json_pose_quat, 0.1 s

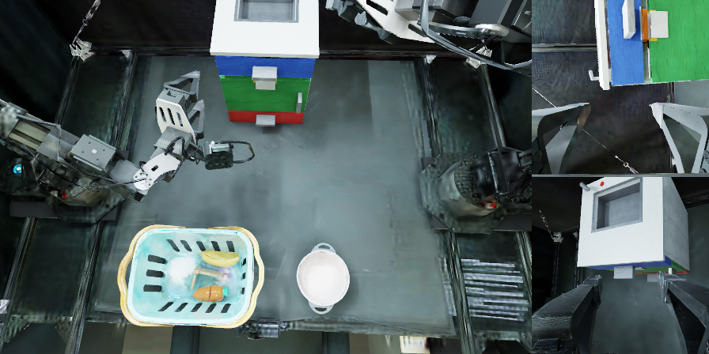R 140 -99 428, 66 43 -62, 5 -85 -53, 49. L 110 146 271, 93 -32 -20, -19 6 -98, 63. Camera -244 3 777, 34 2 -94, 3 -100 -1
{"right": {"position": [0.140, -0.099, 0.428], "rotation": [0.267, -0.896, 0.073, -0.347], "gripper": 0.049}, "left": {"position": [0.110, 0.146, 0.271], "rotation": [0.368, -0.451, 0.628, -0.516], "gripper": 0.063}}

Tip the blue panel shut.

{"right": {"rotation": [0.268, -0.896, 0.074, -0.346], "gripper": 0.050}, "left": {"position": [0.094, 0.149, 0.269], "rotation": [0.360, -0.444, 0.637, -0.518], "gripper": 0.064}}
